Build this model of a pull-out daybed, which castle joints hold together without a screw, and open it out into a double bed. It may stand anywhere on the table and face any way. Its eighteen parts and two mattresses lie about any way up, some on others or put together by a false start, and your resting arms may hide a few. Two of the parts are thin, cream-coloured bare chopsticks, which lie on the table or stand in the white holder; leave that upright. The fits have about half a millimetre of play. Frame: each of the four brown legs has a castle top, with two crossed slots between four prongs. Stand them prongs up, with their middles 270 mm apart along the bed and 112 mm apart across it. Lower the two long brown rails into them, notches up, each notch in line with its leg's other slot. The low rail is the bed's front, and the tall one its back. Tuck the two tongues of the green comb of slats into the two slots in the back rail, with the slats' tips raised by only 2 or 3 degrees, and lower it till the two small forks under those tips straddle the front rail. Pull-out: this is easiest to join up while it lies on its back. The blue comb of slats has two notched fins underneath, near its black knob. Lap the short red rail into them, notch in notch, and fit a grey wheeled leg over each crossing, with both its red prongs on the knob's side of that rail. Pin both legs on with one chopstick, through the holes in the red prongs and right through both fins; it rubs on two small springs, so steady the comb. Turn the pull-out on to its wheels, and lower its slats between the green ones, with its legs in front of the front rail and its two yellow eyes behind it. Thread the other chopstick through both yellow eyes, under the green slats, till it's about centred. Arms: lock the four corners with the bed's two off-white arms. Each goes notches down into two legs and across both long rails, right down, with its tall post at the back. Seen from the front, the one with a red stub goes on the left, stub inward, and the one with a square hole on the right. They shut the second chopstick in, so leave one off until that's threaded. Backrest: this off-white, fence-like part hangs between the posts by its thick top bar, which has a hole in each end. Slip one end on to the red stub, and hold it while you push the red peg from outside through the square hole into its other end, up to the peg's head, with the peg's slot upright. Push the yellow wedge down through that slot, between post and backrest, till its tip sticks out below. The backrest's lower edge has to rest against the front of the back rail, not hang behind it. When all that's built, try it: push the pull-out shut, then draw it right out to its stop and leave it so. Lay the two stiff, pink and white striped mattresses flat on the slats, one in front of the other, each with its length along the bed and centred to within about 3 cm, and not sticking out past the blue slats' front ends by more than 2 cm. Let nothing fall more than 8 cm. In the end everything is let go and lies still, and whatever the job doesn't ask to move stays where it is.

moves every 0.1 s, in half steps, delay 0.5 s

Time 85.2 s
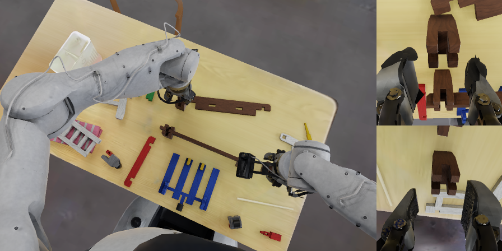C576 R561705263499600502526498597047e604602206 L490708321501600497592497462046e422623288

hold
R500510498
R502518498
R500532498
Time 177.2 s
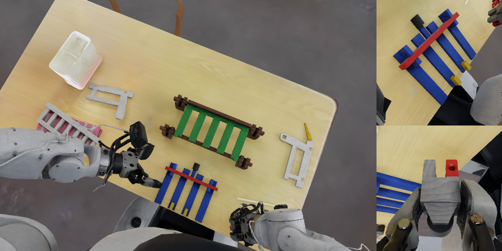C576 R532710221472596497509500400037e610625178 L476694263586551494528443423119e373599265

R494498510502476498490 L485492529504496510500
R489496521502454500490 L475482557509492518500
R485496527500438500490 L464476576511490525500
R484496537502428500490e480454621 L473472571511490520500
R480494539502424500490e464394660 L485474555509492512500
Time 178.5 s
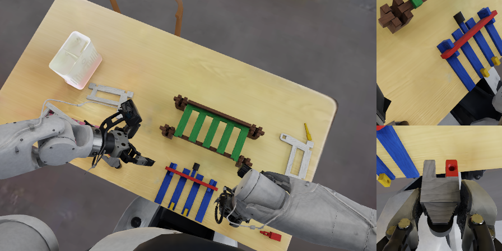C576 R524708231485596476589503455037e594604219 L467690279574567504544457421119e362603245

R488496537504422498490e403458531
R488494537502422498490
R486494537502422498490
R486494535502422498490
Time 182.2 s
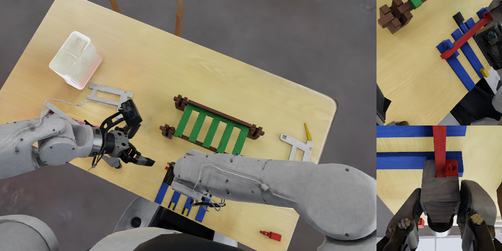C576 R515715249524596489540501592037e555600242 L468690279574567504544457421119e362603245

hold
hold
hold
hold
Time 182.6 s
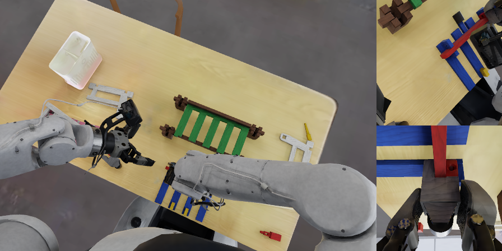C576 R515718249524596489540501592037e556604242 L468690279574567504544457421119e362603245

R500502500502500500514
R500502500502500500511
R500500498500500502509
R500500498
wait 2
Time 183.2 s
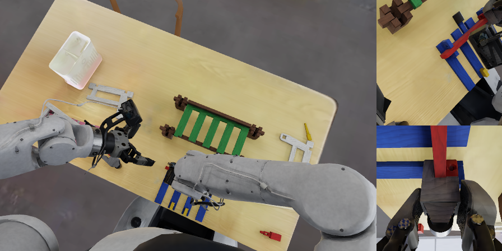C576 R515718249524596489540501592037e556604242 L468690279574567504544457421119e362603245

R498492500
R496484500
R492466502
R490452506
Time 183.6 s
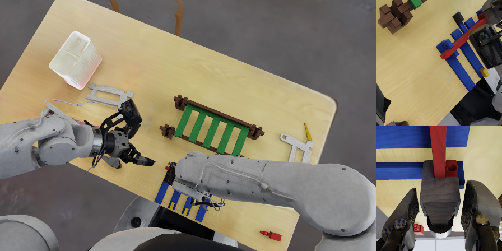C576 R515719249523597489540501592046e556604242 L468690279574567504544457421119e362603245

R490454508
R492462506
R496480502e508496498
R498492502e506504500
hold
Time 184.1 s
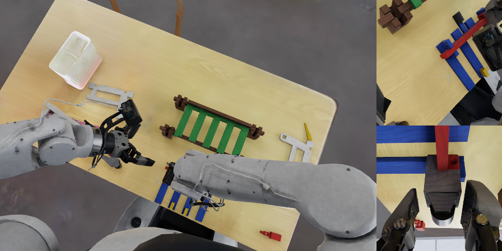C576 R514713249523597489540501591046e557601242 L468690279574567504544457421119e362603245

hold
hold
hold
R496490504500506508500 L492506498504508506460
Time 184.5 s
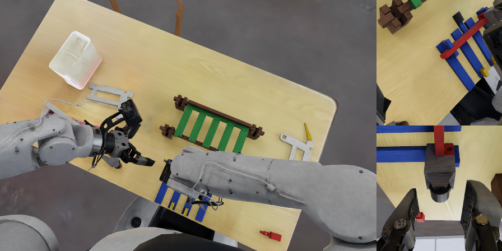C576 R513709250523597489540501592046e558599241 L468690279574567504544457421119e362603245

R490482508501512518500 L486512497507516514460
R483464519502524536500 L472520493513530525460
R475448527502534548500 L460528492520544533460
R474438535503540556500 L456532492524552539469
R470434535503540560500 L451534490524554541483
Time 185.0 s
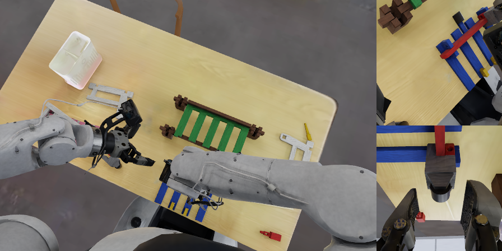C576 R512708250519597488543502590046e563599239 L467690278572569502542459419098e363602246

R470434535503542562500 L453534488524556541495
R470436533501542562500 L453534486524556543500
R471440531501540560500 L453534484522556543500
R473442529501538556500 L451536480522556543500
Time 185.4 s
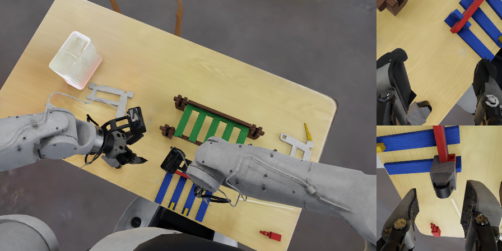C576 R507699255488599489557516581046e577599233 L460696276555583494524477406051e365600251

R481458519500528542500 L449536480522556543500
R487472513501520528500 L451536476520556543500
R492486504501510514500 L453534478520554541500
R498496498 L453534478518552539500
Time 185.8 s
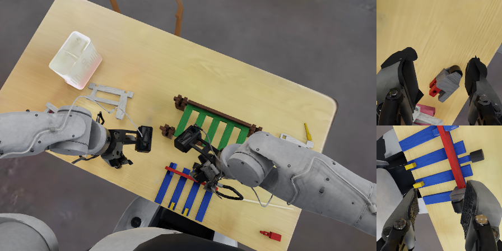C576 R501686262445583501565543563046e594604220 L450702274524597494489497401046e373594264

L465526480511538529500
L475520483507526520500
L488510493504512510500
L494506494
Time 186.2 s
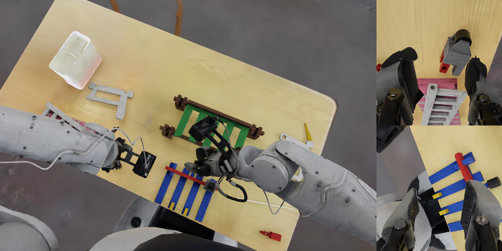C576 R498680266429570511563556553046e600609212 L440709272493599508451504413046e388591278

hold
hold
hold
hold
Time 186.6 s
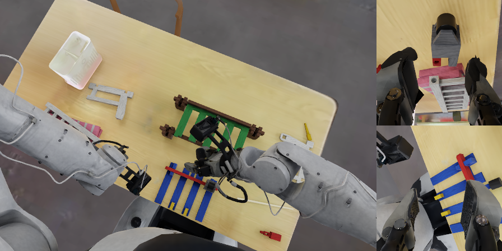C576 R498680265429569511563556553046e601610211 L434713270481596518434501425046e400593286

L498508500
L498516502
L494530506
L492540508
L490538506
L490532504
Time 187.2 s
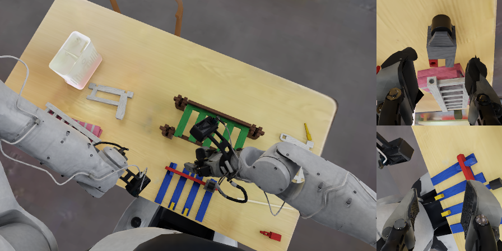C576 R498679265429569511563557553046e601610211 L434714270480596518434501425046e402594286

L494522504
L496514502
L498506500
hold
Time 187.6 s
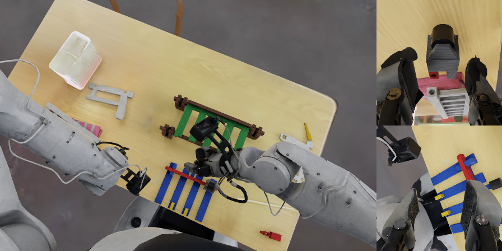C576 R498679265429569511563557553046e601610211 L433720271480596518434501425046e404597287

L500502500500500500460
L500502500500500500460
L500500500500500500464
L500500502500500500464
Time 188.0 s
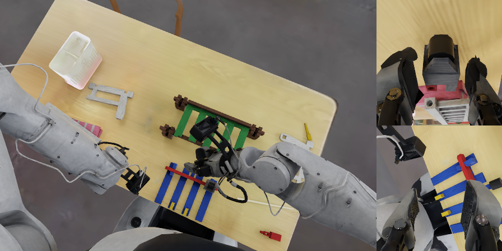C576 R498679265429569511563557553046e601610211 L432723271480596518434501425046e405600288

L500500502500500500464
L500496502
L500492500
L500478500
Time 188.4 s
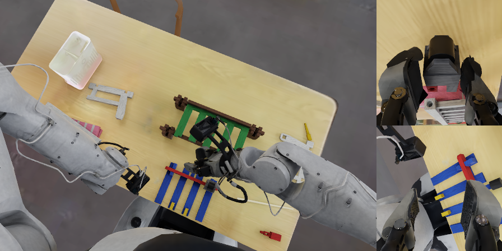C576 R498679265429569511563557553046e601610211 L432723271480596518434501425036e405600288

L498468498
L500460502
L500456500
L500462502
L500472500
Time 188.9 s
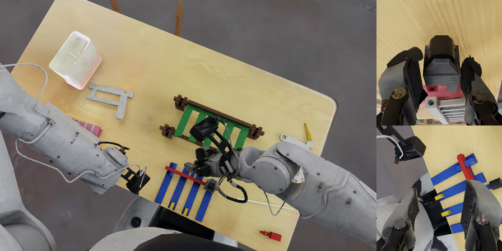C576 R498679265429569511563557553046e601610211 L432722271480596518434500425036e404598287

L500486500
L500496500
hold
hold
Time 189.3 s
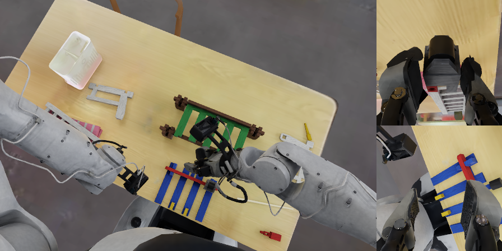C576 R498679265429569511563557553046e601610211 L432713271480596518434501425036e401593286

R504508494512494499540 L514496497494498490490
R507516488524490499540 L528496495487496479490
R517532473544480500540 L554490493476492459490
R522544461562472501540 L574486488465488446490
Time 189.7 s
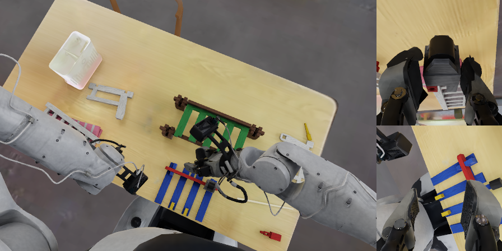C576 R498679265429569511563557553046e601610211 L432712271480596518434501425036e399591285

R526554451566472501531 L584482496461484436490
R526554449566472501517 L588482498459484434490
R518542461548480502500 L586484498459482434490
R515532471530486501500 L586486496459484434490
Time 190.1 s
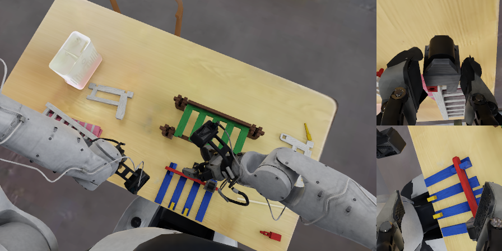C576 R499682264427566519558544569089e603611207 L439712268496600506436502423036e392590280

R507516488514494499500 L582490490457486434490
R506508496 L582492488457486436490
L573498486459488442490
L567504483463490446490
